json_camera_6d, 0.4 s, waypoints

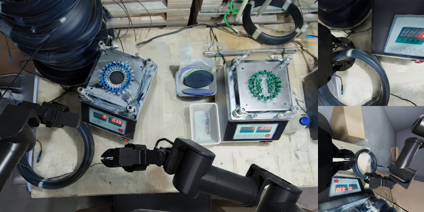R -179 176 853, -81 13 57, -1 -98 21, 6. L -389 44 1040, 2 11 99, -22 97 -10, 37. Camera 1097, 0 -21 -98
{"right": {"position": [-0.179, 0.176, 0.853], "rotation": [-0.589, -0.166, -0.791, -0.011, -0.977, 0.214], "gripper": 0.006}, "left": {"position": [-0.389, 0.044, 1.040], "rotation": [0.975, 0.220, -0.043, -0.223, 0.969, -0.105], "gripper": 0.037}}

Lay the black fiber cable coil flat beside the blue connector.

{"right": {"position": [-0.179, 0.176, 0.853], "rotation": [-0.589, -0.167, -0.791, -0.011, -0.977, 0.215], "gripper": 0.000}, "left": {"position": [-0.389, 0.058, 1.071], "rotation": [0.974, 0.220, -0.049, -0.225, 0.960, -0.168], "gripper": 0.000}}
